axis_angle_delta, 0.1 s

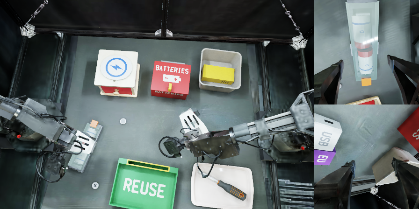R 21 -137 100, 49 -17 -85, 77 55 33, 59. L -68 269 80, 0 0 -100, 30 95 0, 71. Camera -182 12 923, 30 0 -95, 4 -100 1

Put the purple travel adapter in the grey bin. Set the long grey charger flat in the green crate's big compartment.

right position: -0.8 -2.0 -0.4; rotation: 0.62 0.54 -0.57 12.2; gripper: 6.0
left position: -0.1 0.1 -0.2; rotation: 0.02 -0.44 -0.90 0.5; gripper: 7.2
